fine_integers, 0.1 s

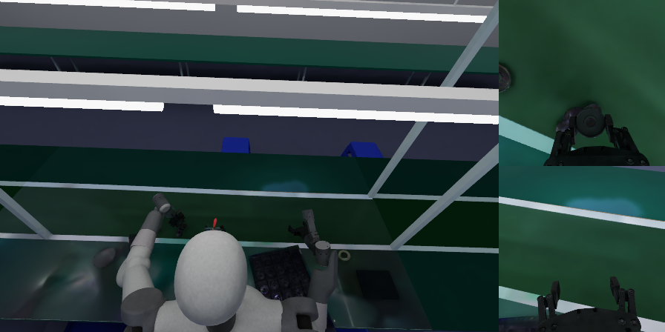R 468 -323 212, 80 20 -56, 28 -96 5, 70. L 554 332 54, 17 -11 -98, 66 -72 19, 40. Camera -127 -54 1246, 70 -1 -71, 2 -100 3
46843,-32264,21220,-26675,-4091,-14235,7040,55434,33189,5374,27684,10815,1755,4007

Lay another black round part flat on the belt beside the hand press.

46843,-32264,21220,-26675,-4091,-14235,7040,54726,30449,6308,28990,6564,3021,3445
